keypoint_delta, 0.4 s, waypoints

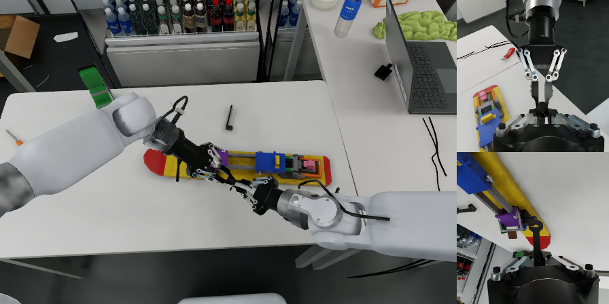R 18 731 293, -67 55 50, -48 20 -86, 11. L 7 717 296, 73 63 -26, -48 19 -86, 15. Camera 896, 0 88 47, 100 0 0

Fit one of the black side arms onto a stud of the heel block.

R500500500495502491505498510 L500500499495502493505498511
